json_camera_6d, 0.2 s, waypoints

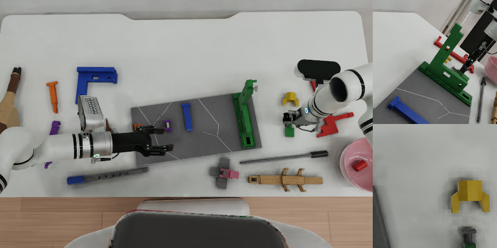R 312 -2 840, 2 22 97, 100 7 -4, 27. L -60 39 743, 88 -5 47, 39 63 -67, 59. Camera 861, -2 -22 -98
{"right": {"position": [0.312, -0.002, 0.840], "rotation": [0.073, -0.973, 0.221, 0.997, 0.067, -0.036], "gripper": 0.027}, "left": {"position": [-0.060, 0.039, 0.743], "rotation": [0.258, -0.774, -0.579, 0.391, 0.631, -0.670], "gripper": 0.059}}

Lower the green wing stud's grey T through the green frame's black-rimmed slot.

{"right": {"position": [0.312, -0.004, 0.848], "rotation": [0.073, -0.973, 0.217, 0.997, 0.067, -0.035], "gripper": 0.028}, "left": {"position": [-0.060, 0.039, 0.743], "rotation": [0.257, -0.774, -0.579, 0.391, 0.631, -0.670], "gripper": 0.059}}
